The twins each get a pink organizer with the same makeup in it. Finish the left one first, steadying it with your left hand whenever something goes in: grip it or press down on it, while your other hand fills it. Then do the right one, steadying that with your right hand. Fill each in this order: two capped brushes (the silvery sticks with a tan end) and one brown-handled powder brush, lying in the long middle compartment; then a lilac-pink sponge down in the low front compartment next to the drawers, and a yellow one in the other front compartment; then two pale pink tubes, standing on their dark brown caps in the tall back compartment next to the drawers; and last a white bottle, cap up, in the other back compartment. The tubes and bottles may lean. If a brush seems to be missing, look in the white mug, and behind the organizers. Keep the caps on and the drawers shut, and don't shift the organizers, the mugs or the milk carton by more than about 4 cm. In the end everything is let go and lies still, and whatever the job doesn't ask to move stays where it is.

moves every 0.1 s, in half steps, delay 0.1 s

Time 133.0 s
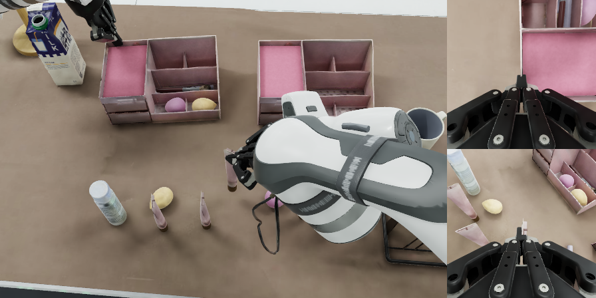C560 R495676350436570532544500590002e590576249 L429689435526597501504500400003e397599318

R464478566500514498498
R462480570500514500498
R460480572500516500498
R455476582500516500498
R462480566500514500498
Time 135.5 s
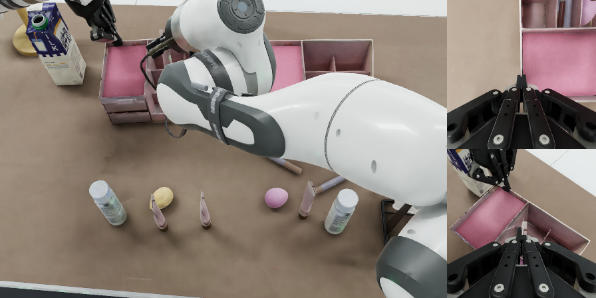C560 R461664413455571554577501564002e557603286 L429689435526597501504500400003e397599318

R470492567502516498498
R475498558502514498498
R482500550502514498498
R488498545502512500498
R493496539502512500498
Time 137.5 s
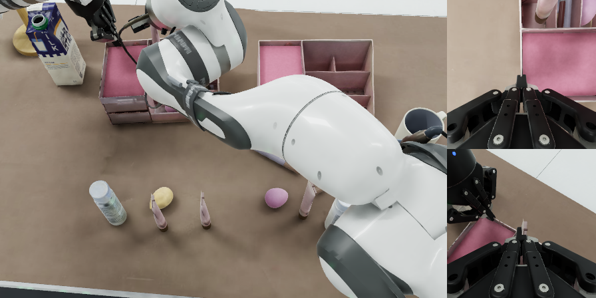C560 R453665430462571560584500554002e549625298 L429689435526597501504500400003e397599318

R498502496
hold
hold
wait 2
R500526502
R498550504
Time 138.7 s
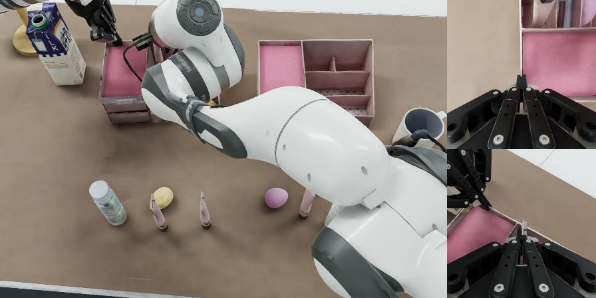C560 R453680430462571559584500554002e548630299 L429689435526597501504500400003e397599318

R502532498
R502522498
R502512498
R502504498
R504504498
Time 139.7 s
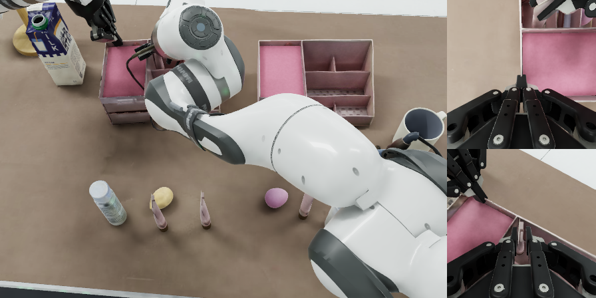C560 R452686430462571559584500554020e547632299 L429689435526597501504500400003e397599318

hold
R500496496
R500496496
R500496496
R500496496
R502496498
R502498498
R504480498
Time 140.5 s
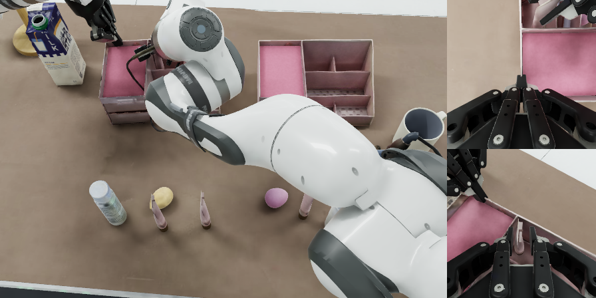C560 R452686430462571559584500554025e547632299 L429689435526597501504500400003e397599318

R502464498
R502428498500500498506
R504402498498500498506
R505380486498504498509
R504364476498510498500
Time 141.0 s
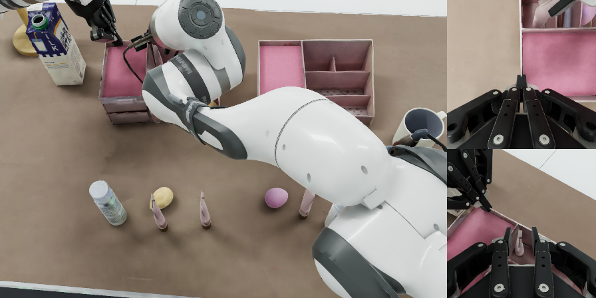C560 R453675430461570560584501554031e548627298 L429689435526597501504500400003e397599318

R504390451498512496506
R504422431498512496500
R507452419498512496500
R514482408497512494500
R519494402500514496500
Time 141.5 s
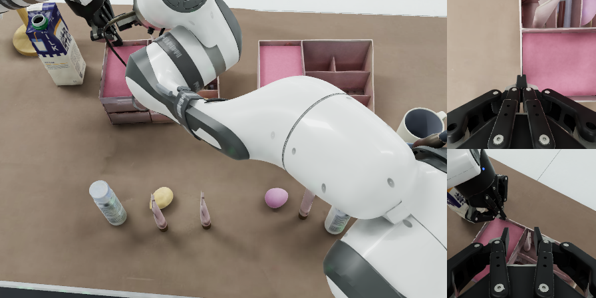C560 R452655420465570562587501549037e548614289 L429689435526597501504500400003e397599318

R521500398500512498500
R519504424500508498500
R517508424500508498500
R517508424500508498500
R514510414502510500500
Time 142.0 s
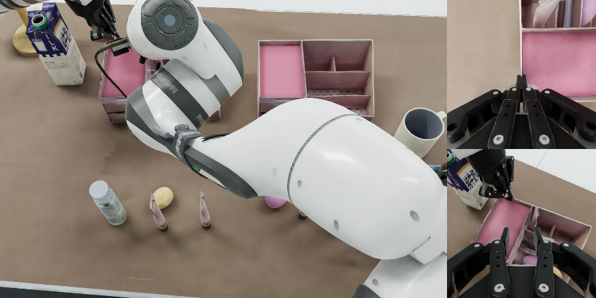C560 R454656404470571563590500543037e550602275 L429689435526597501504500400003e397599318

R508506433502506500500
R508506429502506500500
R508508427502508500500
R509508417504510500500
R504502435504506500500
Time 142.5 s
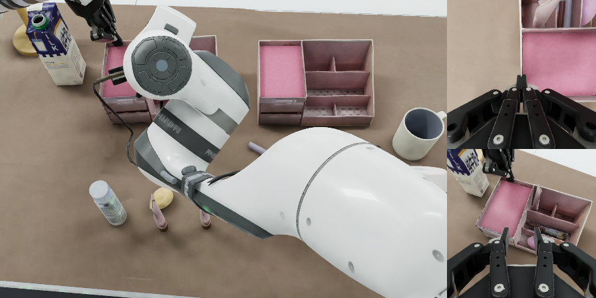C560 R456659390474572565593500537037e551595265 L429689435526597501504500400003e397599318

R502504432502506500500
R504504431504506502500
R503504423504508502500
R501498440504506502500
R498498434504506502500
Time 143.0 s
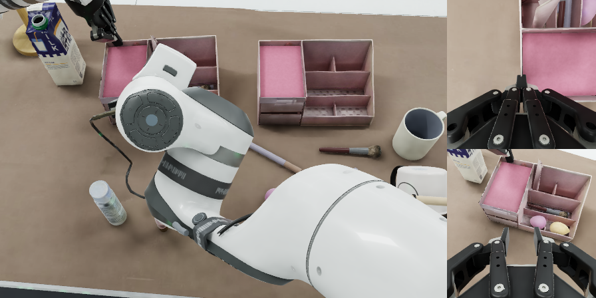C560 R457664374479572566595500531037e554591255 L429689435526597501504500400003e397599318

R500496434504506502500
R501500424504508502500e527478465
R499492442504506500500
R500492438502506500500
R502490436504508500500
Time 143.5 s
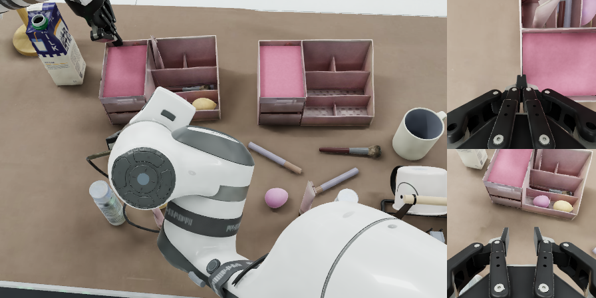C560 R458669361481572567596500527037e556588249 L429689435526597501504500400003e397599318

R501492426504510502500
R499486444504506502500
R497486442504506502500
R499484444506508501500
R501484440506510501500
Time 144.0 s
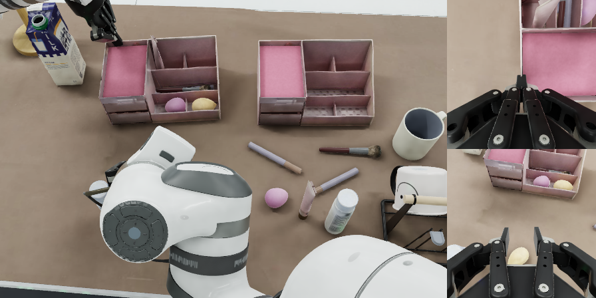C560 R459673348485573567597500522037e560586243 L429689435526597501504500400003e397599318

R497482446506508501500
R494478456504506502500
R493474468506504501500
R492470479506504503500
R493468485506504503500
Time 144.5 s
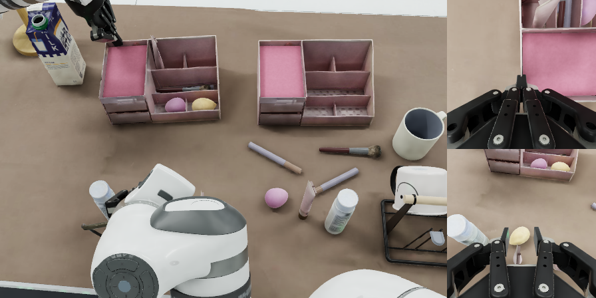C560 R461677336488573568598499518037e562585239 L429689435526597501504500400003e397599318

R491466489506504503500
R489464491506504503500
R487462493506504503500
R487462493506502503500e515492509
R488462495506502503500e515492511
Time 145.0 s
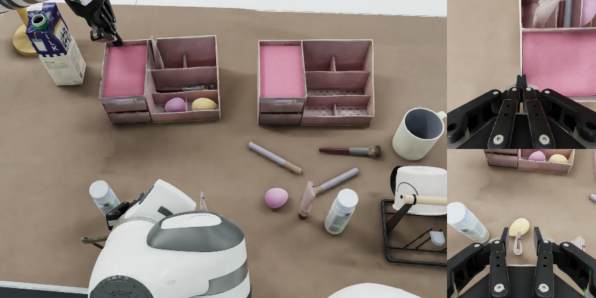C560 R461679331490573568599499516037e563584238 L429689435526597501504500400003e397599318

R486462497506502503500
R484460501504502504500
R484458505506502503500
R483458510506500503500
R483458510506500503500
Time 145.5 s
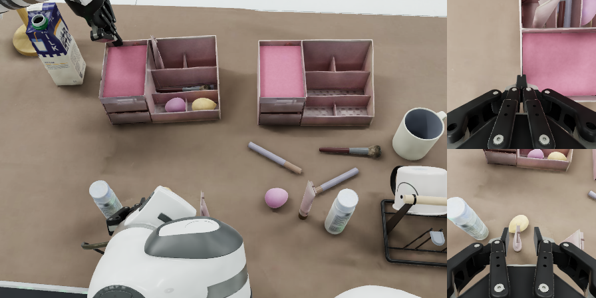C560 R462679330491573568599498515037e564584238 L429689435526597501504500400003e397599318

R483458510506500503500
R483462510504502504500
R485468507
R489480507
R494494505
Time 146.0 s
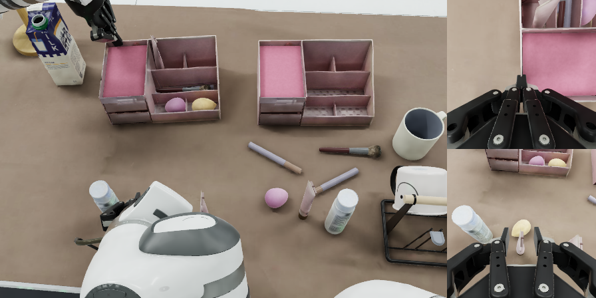C560 R460674330490572569599500515037e566583239 L429689435526597501504500400003e397599318

R498502504
R500506504
R500506504
R500504504
R500504502
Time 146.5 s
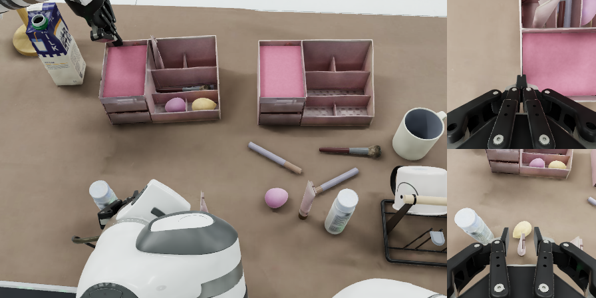C560 R460674331490571569599500515037e566583240 L429689435526597501504500400003e397599318

R498504502
R498504502
R498504502
R498504502
hold
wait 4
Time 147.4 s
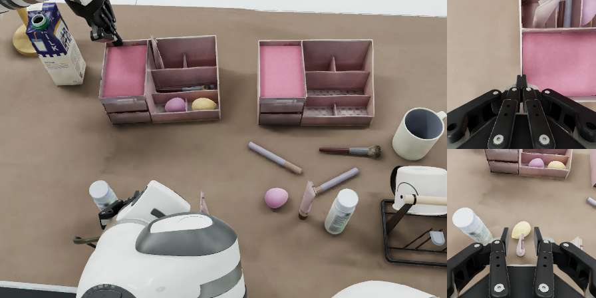C560 R460674331491571570599499514037e565583239 L429689435526597501504500400003e397599318

hold
hold
hold
hold
hold
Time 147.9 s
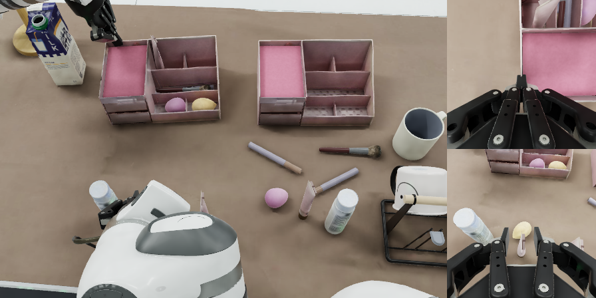C560 R460674331490571570599500515037e565584239 L429689435526597501504500400003e397599318

R500520500
R500544500
R502562500
R504576498
R506568495
R506554495
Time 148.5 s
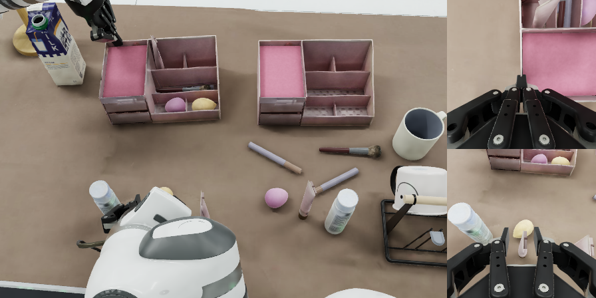C560 R459682331489570570599500515037e561586237 L429689435526597501504500400003e397599318

R503534494
R503518494
R505510493
R505506493
R505506491496500502463
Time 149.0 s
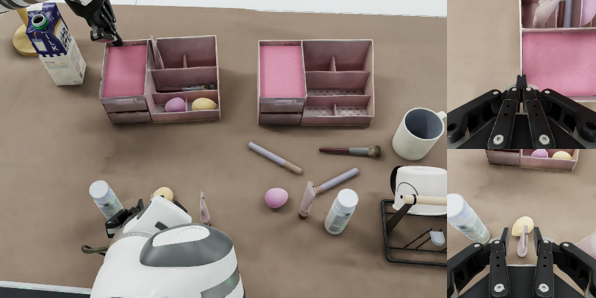C560 R459686332490570571599499515037e557588236 L429689435526597501504500400003e397599318

R505506491496500502463
R505506491496500500464
R507506493496500500480
R505504493498500500495
R505502493
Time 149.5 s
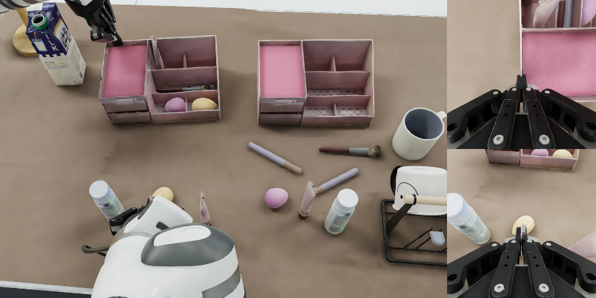C560 R459686332490570571599500515004e557588236 L429689435526597501504500400003e397599318

R505502493
R505502493
R505502493
R505502493
R503502494
R504502496
R504484498498498500497
R502466500
